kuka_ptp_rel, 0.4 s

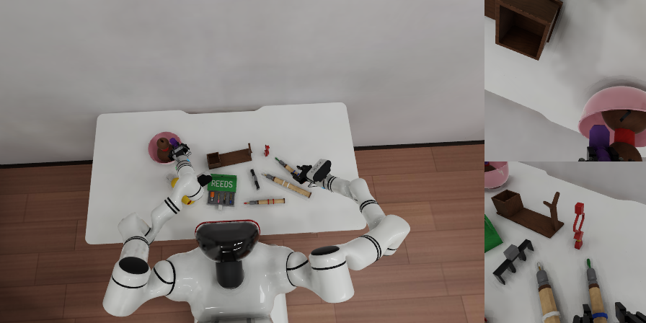R joints 15 77 -134 -57 -41 -35 84, 373 -287 52, 47 48 -74, 71 -71 0, 34. L joints -34 -117 123 81 18 -77 89, 487 216 134, 71 29 -64, -48 86 -15, 19. Camera 42 -31 1300, 30 -2 -95, -6 -100 0

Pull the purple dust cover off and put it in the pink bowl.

R: GRIP(33.4)
L: PTP_REL {A1 -4.36, A2 -0.63, A3 2.26, A4 -6.43, A5 -0.30, A6 -0.88, A7 -3.25}
L: GRIP(0.0)
